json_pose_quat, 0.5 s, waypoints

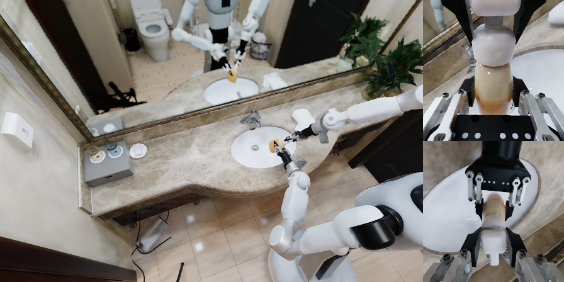R 551 71 154, 33 41 -85, 16 86 48, 36. L 588 99 92, 97 -16 -20, -24 -83 -50, 47. Camera 23 748 1217, 53 -19 -83, -33 -94 1
{"right": {"position": [0.551, 0.071, 0.154], "rotation": [0.142, 0.121, 0.954, 0.235], "gripper": 0.036}, "left": {"position": [0.588, 0.099, 0.092], "rotation": [0.117, -0.726, 0.265, -0.623], "gripper": 0.047}}

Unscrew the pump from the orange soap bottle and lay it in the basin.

{"right": {"position": [0.547, 0.067, 0.164], "rotation": [0.143, 0.120, 0.954, 0.234], "gripper": 0.000}, "left": {"position": [0.588, 0.098, 0.093], "rotation": [0.117, -0.726, 0.265, -0.624], "gripper": 0.004}}
